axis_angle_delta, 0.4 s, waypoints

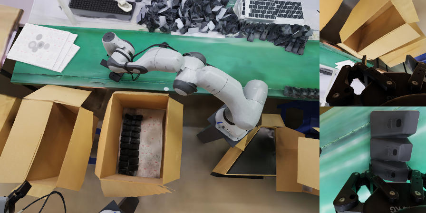R 730 -168 8, 0 0 -100, 93 38 0, 69. L 353 525 406, 50 -2 -87, 2 100 -1, 88. Camera 91 12 1198, 20 -17 -97, -64 -77 0

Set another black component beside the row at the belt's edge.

right position: -0.3 -0.4 5.1; rotation: -0.20 0.11 0.97 0.5; gripper: 8.8
